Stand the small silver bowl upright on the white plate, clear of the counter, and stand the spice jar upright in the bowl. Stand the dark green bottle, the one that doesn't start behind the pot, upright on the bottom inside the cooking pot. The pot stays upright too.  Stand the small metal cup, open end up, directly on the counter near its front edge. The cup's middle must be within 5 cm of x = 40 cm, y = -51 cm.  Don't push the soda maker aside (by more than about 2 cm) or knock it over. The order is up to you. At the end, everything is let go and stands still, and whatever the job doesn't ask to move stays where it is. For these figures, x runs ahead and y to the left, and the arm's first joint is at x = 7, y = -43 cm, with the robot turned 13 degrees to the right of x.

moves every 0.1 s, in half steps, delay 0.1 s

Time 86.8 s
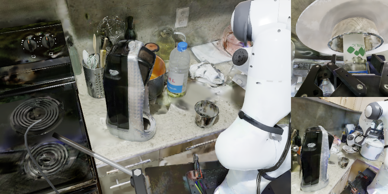C544 R654703498566564541447500585078e586576402

R466406477
R454374465
R445354452500502498505
R440346443500502498505
R443360438498502498508
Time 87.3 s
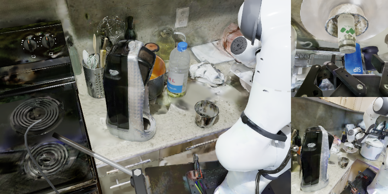C544 R646683496565563543446499584083e586568387

R449378439496502499505
R467422451
R482460464494502499500
R496488476494504499500
R502500486494504499500
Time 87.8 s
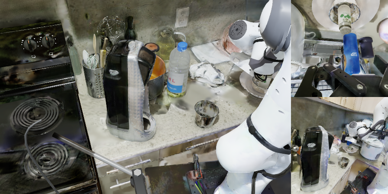C544 R639668490564563544445498584088e589561368

R505502493495504497500
R506500497495504497500
R504500499
hold
R503498504
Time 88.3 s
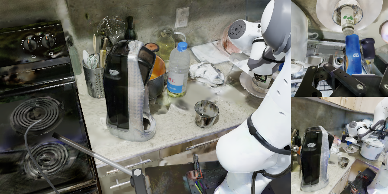C544 R639668488565564541447500585088e589561367

R503498504
R503498504
R503498506
R503498506
R503498506
R503500504
R503500504
hold
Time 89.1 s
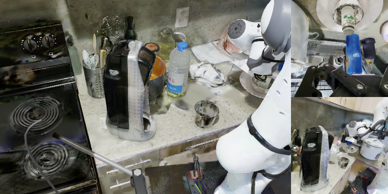C544 R639668489566563541447500585088e589561367

hold
hold
hold
hold
hold
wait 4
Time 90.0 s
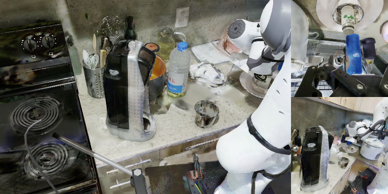C544 R639668489566563541447501585088e589561368

hold
hold
hold
hold
hold
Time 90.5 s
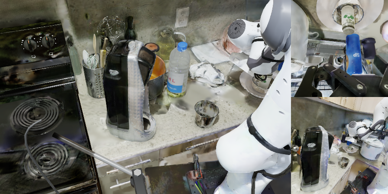C544 R640668489566563541447501585088e589561368

hold
hold
hold
hold
hold
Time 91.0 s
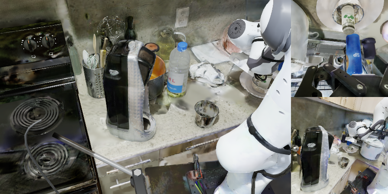C544 R640668489566563541447501585088e589561368

done
